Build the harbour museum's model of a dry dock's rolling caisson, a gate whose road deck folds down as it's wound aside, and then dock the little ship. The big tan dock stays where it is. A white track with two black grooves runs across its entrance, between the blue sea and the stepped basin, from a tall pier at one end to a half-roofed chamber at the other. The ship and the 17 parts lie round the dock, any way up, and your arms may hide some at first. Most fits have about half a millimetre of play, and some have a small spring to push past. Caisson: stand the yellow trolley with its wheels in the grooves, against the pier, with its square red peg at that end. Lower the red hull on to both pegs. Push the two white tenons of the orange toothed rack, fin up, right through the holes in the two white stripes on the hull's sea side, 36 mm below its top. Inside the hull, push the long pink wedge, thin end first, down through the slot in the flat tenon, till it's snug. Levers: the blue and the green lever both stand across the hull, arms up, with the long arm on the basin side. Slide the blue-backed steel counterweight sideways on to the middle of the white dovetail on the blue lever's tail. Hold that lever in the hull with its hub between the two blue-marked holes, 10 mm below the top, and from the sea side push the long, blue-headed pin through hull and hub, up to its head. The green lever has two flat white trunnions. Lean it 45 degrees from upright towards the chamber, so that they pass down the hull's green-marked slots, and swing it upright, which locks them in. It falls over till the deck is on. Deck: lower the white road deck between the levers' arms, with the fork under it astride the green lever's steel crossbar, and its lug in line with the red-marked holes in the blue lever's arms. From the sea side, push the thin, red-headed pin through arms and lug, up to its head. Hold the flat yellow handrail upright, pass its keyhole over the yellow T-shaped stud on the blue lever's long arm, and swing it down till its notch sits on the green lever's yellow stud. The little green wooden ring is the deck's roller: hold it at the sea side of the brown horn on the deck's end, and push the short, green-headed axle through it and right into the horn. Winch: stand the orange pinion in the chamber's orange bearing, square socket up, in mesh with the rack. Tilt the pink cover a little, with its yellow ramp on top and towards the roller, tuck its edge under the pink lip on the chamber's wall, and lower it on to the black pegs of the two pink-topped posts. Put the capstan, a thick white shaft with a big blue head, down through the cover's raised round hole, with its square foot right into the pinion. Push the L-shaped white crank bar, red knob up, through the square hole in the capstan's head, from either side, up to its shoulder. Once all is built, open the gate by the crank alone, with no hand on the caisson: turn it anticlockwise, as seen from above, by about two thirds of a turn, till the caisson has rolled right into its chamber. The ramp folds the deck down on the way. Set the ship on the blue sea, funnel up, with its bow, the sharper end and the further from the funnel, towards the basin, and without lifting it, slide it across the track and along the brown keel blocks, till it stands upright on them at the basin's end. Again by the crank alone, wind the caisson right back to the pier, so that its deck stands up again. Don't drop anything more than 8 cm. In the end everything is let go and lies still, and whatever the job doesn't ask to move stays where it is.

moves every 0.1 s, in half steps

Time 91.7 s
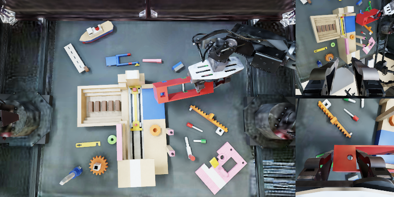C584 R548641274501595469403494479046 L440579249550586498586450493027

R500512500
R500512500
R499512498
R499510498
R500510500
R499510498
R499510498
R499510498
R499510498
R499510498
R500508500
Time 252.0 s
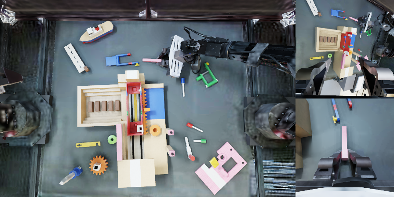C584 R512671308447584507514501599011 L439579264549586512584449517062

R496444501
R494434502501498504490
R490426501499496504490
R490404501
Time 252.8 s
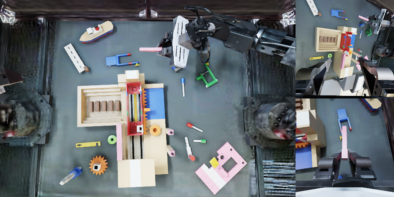C584 R510640307446584505509500600011 L439579264549586512584449517062

R498416482524472496490
R489452472526466496490
R482472470526462496490
R479486469524462496490
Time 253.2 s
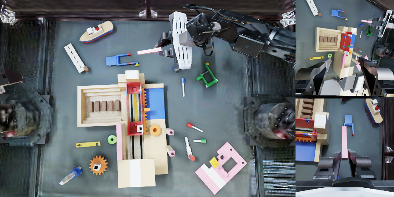C584 R509633302447584506488485598011 L439579264549586512584449517062

R478486473525462498490
R480486471525462498490
R480486471525462500490
R480484471525464500490
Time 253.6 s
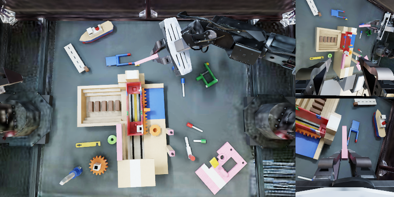C584 R506632297447584505465472589011 L439579264549586512584449517062

R480484471525464500490
R480486471525462500490
R480484471525462500490
R480482473525464500490
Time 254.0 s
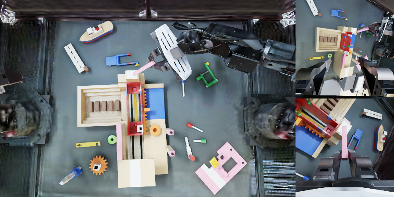C584 R503631293447584504447463576011 L439579264549586512584449517062

R480484471525464500490
R482482470526462502490
R482484470526462502490
R482482470526464502490
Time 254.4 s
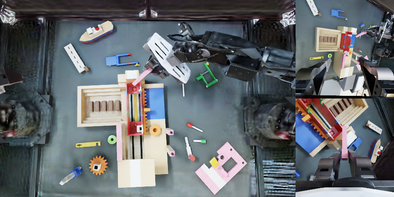C584 R500630287446584504430453553011 L439579264549586512584449517062

R482482470526464502490
R482484470526464502490
R484482476522470503490
R487484481518476502490
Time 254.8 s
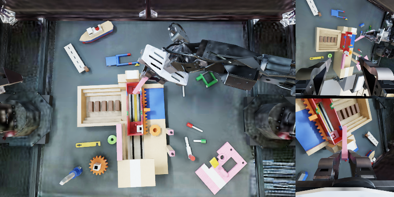C584 R498629281446584503421447531011 L439579264549586512584449517062

R490484489511486503490
R490484491511486503490
R490486489513484502490
R491486486513482502490
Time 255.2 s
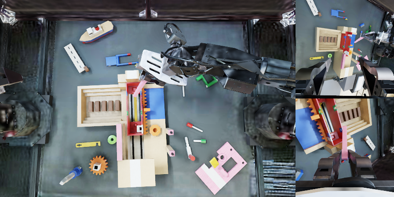C584 R497628279445584504418446521011 L439579264549586512584449517062

R490486484513480502490
R492486490511486503490
R492486494508492504490
R494488500
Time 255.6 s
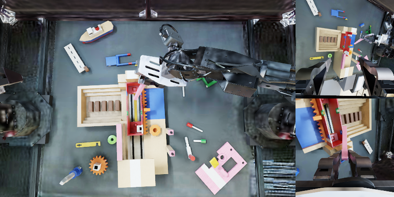C584 R497628278445584503417445513011 L439579264549586512584449517062

R496488501
R496490501
R496490501
R496490501
R496490501
R496490501
R496490501
R496490501
R496490501
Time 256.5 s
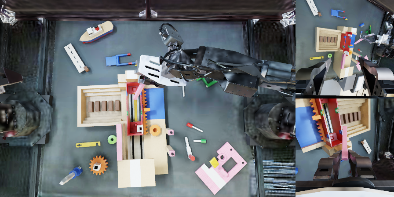C584 R496627278444583504418444512011 L439579264549586512584449517062

R496494501
hold
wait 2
R496498487508488499490
R492494475516474499490
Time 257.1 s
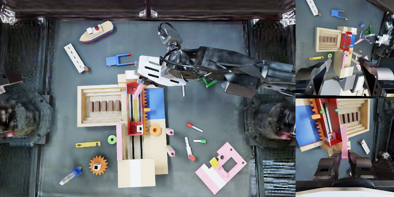C584 R496626277444583504418444506011 L439579264549586512584449517062

R489494468523466499490
R490494465523464501490
R491494467523464501490
R491492467523466501490
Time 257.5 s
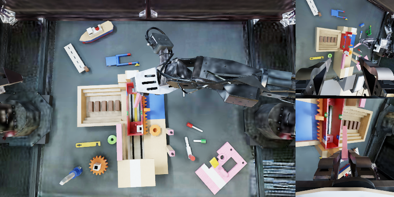C584 R494625272443582503419444481011 L439579264549586512584449517062

R491492467523466501490
R491490467525466500490
R491490467526464502490
R491490467524464502490
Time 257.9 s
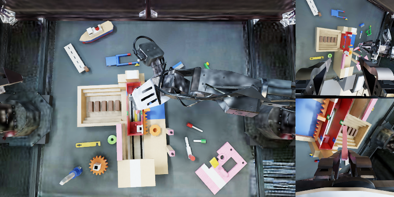C584 R492624265442581502428450452011 L439579264549586512584449517062

R491490467524466502490
R493492466523466501490
R492490465524466502490
R492488465524466502490
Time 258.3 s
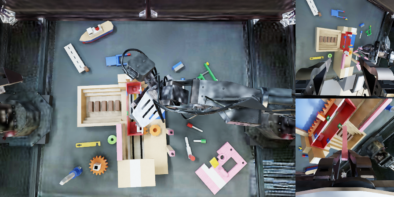C584 R491623259441581501442459430011 L439579264549586512584449517062

R493488466524466502490
R495490466524466502490
R495490466524466502490
R494490464524466502490
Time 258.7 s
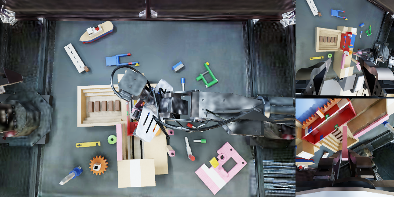C584 R490622254440580501458469415011 L439579264549586512584449517062

R494490464525466504490
R495488466525466504490
R495490466525468504490
R496488463524468502490
